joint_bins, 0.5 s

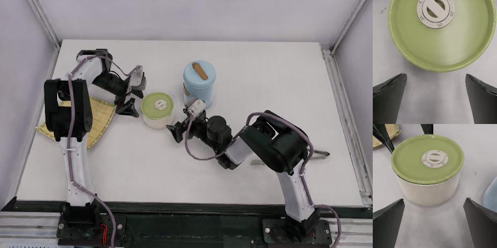R joints 44 122 44 72 -5 -1, 355 60 64, 65 75 -9, 76 -65 0, 78. L joints 0 130 102 -70 52 99, 414 196 59, -7 -78 -62, -100 8 1, 78. Camera -175 13 945, 50 2 -87, 2 -100 0

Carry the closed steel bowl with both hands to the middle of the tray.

131 139 149 119 131 128 231 121 125 123 140 128 115 230
